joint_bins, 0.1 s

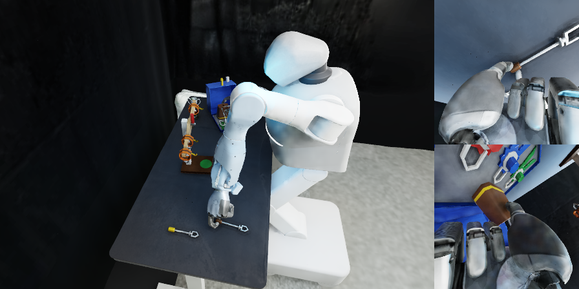R joints -15 -9 115 114 -129 12 -22, 377 -399 69, 60 24 -77, -37 93 0, 46, tips -58 -65 200, -55 -121 201, -27 -76 98, -7 -80 92, 11 -87 83. L joints 118 -3 -96 99 37 -31 -29, 357 359 14, -19 3 -98, 8 100 1, 14, tips -44 85 193, -44 108 194, -22 76 100, -3 78 94, 16 85 83. Camera 309 932 973, 7 -74 -67, -100 -10 0

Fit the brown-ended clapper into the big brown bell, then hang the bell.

128 128 129 131 129 131 126 0 128 128 128 128 128 128 128 128 128 128 128 128 128 128 128 130 129 127 129 129 129 128 0 128 128 128 128 128 128 128 128 128 128 128 128 128 128 128
